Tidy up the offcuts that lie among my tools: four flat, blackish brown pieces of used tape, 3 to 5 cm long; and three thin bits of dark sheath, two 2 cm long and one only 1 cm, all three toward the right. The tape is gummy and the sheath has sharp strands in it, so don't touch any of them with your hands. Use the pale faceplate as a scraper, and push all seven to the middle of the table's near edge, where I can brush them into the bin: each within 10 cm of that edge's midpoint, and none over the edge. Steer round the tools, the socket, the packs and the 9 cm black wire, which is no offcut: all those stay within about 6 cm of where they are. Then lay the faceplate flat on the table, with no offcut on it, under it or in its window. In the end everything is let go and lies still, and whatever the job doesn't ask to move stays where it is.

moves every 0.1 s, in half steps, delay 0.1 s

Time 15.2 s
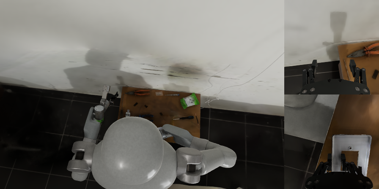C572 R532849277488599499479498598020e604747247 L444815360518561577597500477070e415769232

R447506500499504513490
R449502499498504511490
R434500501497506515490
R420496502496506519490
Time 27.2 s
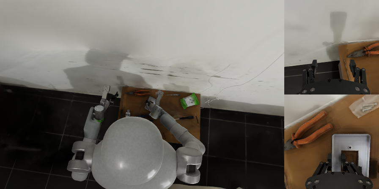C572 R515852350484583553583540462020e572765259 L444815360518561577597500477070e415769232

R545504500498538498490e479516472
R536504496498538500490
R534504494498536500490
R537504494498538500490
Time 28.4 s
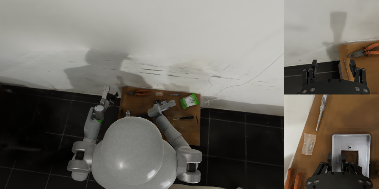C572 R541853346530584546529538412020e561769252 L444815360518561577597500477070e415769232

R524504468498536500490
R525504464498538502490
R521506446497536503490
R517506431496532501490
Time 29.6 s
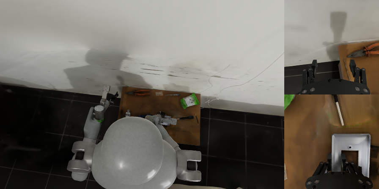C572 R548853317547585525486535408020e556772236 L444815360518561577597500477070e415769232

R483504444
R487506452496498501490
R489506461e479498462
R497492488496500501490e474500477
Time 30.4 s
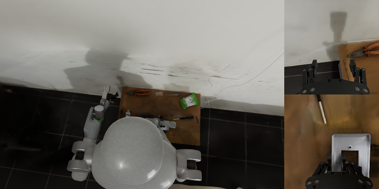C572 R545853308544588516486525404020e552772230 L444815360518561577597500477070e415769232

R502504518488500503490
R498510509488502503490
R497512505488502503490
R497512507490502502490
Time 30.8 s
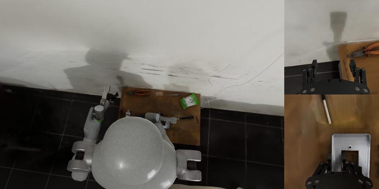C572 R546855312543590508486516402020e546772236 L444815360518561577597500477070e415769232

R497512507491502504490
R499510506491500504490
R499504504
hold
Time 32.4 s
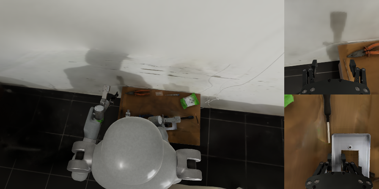C572 R559851307555582513509510401020e545771226 L444815360518561577597500477070e415769232

R551510464499470478490
R529514475499482488490
R509514486499494496490
R495514497
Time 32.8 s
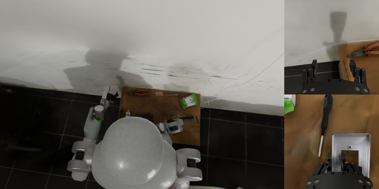C572 R567852302562575522525508404020e552770218 L444815360518561577597500477070e415769232

R495516497e484500502
R485508499e479500499
R478504493
R473502490
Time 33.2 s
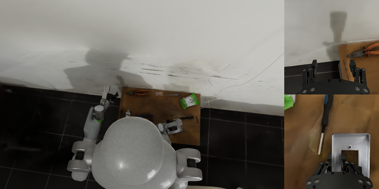C572 R566854302562575523526508404020e550770219 L444815360518561577597500477070e415769232

R469502491
R467502491
R469502491
R495496495
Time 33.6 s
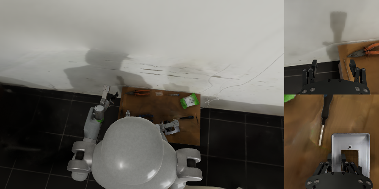C572 R560854301562575523526508404020e547770219 L444815360518561577597500477070e415769232

R520488499498500502490
R522490499
R522502497498500511490
R520512498497500521490
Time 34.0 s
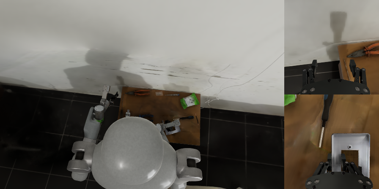C572 R562853301560577522526508404020e549770218 L444815360518561577597500477070e415769232

R529506500497500515490
R522506499496500511490
R516508498496500511490
R514508499498500511490
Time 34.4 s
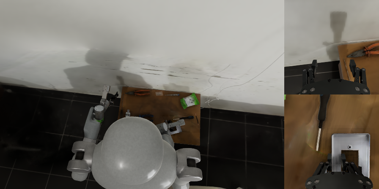C572 R565855301551584520525508403020e552770216 L444815360518561577597500477070e415769232

R514508499498500509490
R516508498498500509490
R513506501500500508490
R508502500
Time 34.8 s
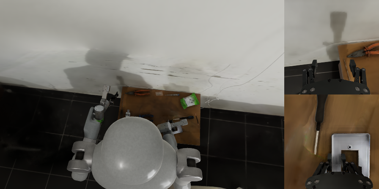C572 R567857301544588519524508403020e555769216 L444815360518561577597500477070e415769232

R503500497
hold
hold
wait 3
R500500500500500500516
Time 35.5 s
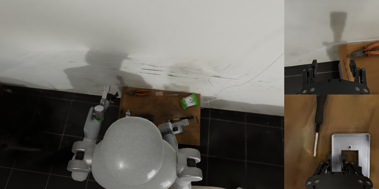C572 R568857301543588519524509403020e556769215 L444815360518561577597500477070e415769232

R500500500500500500516
R500500500500500500513
hold
hold
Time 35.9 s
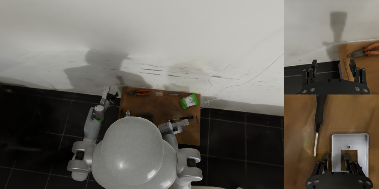C572 R568857301543588519524509403035e556769215 L444815360518561577597500477070e415769232

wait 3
R500498500
R500484500
R500470500
R512460506
R520454508
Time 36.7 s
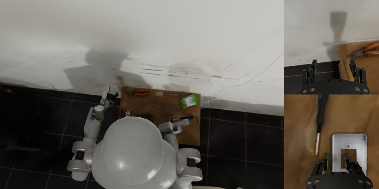C572 R568852301543589519524509403035e557769214 L444815360518561577597500477070e415769232

R540446515
R554442523
R563438527e508502506
R562436531e498504511
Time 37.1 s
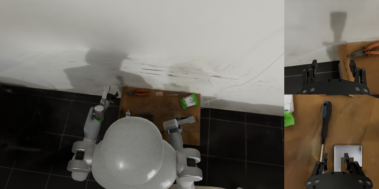C572 R577842304543589518525508403035e561768214 L444815360518561577597500477070e415769232

R558438528
R558438530
R539462520
R508488508
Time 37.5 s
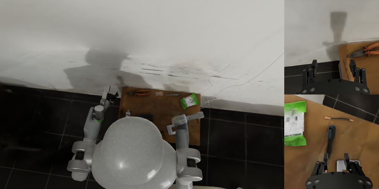C572 R588831308543588518525508404035e561769216 L444815360518561577597500477070e415769232

hold
hold
hold
hold
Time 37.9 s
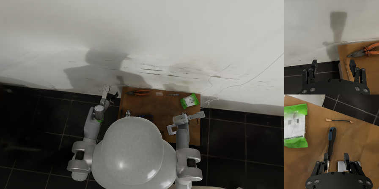C572 R589829309543588519524509403035e560769217 L444815360518561577597500477070e415769232

hold
hold
hold
hold
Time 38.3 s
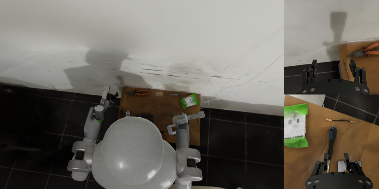C572 R589829309543588519524509403035e559769217 L444815360518561577597500477070e415769232

hold
hold
hold
hold
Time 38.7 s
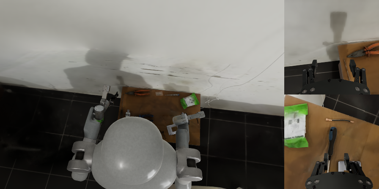C572 R589829309543588519524509403035e559769217 L444815360518561577597500477070e415769232

done
